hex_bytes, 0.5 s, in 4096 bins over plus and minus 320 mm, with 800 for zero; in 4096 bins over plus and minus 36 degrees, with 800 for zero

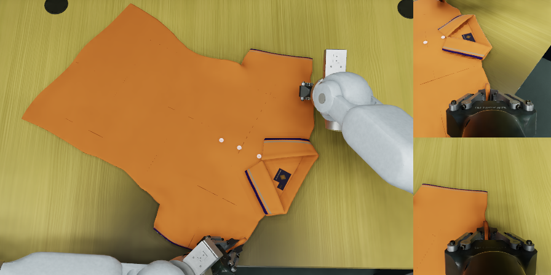R 249 1122 558, 2 87 49, 100 0 -4, 9. L 70 1125 197, 50 77 41, 64 -1 -77, 9. Camera 1142, 0 93 36, 100 0 0

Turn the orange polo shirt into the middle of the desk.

5F39036D85767FEC6BFFF6B168D6E94B47FCBF6FFF
